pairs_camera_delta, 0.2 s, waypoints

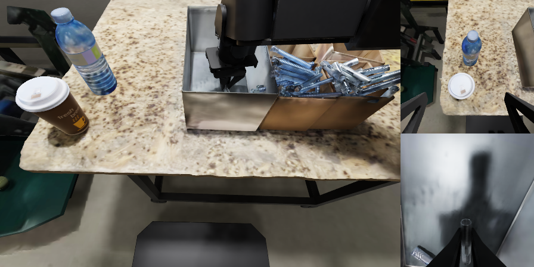R 65 -126 461, -2 47 88, 98 -15 10, 12. L -276 -135 176, -1 -16 99, 100 2 1, 99. Base. Camera 358, 2 -52 -85

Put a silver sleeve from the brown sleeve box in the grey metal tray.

R: position x=-1 y=+2 z=+4 rotation rx=+0.3 ry=-0.1 rz=+0.0 grip=-12 | L: position x=+0 y=+0 z=+0
